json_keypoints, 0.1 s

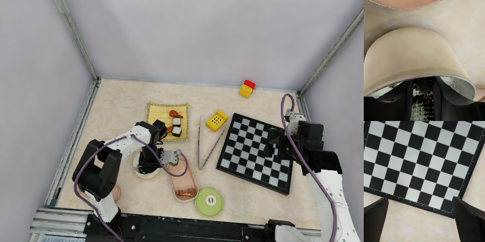R 287 -308 204, 64 1 -77, 1 -100 -1, 86. L 235 203 31, -22 -10 -97, -98 -2 22, 25. Camera -81 45 943, 53 2 -85, 8 -100 2
{"right": {"points": [209.3, -309.2, 295.8, 285.8, -254.4, 204.3, 287.3, -360.8, 203.7]}, "left": {"points": [260.7, 215.5, 147.7, 212.5, 203.0, 36.2, 256.5, 203.7, 26.2]}}

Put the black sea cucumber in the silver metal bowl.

{"right": {"points": [209.2, -309.3, 295.8, 285.7, -254.4, 204.4, 287.4, -360.8, 203.8]}, "left": {"points": [260.1, 216.0, 149.8, 223.5, 205.0, 35.6, 243.0, 205.5, 31.0]}}
